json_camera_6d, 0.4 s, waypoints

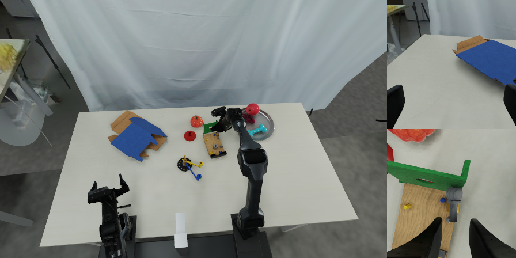R 154 0 1143, -15 31 94, 91 -33 26, 26. L -377 229 899, -33 -62 71, 94 -25 22, 100. Camera 1054, 3 -56 -83
{"right": {"position": [0.154, 0.000, 1.143], "rotation": [-0.392, -0.891, 0.231, 0.907, -0.332, 0.258], "gripper": 0.026}, "left": {"position": [-0.377, 0.229, 0.899], "rotation": [-0.038, -0.745, -0.666, 0.942, -0.250, 0.225], "gripper": 0.100}}

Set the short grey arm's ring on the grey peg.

{"right": {"position": [0.147, 0.004, 1.161], "rotation": [-0.394, -0.893, 0.219, 0.906, -0.337, 0.257], "gripper": 0.025}, "left": {"position": [-0.376, 0.229, 0.898], "rotation": [-0.039, -0.744, -0.667, 0.942, -0.250, 0.224], "gripper": 0.100}}
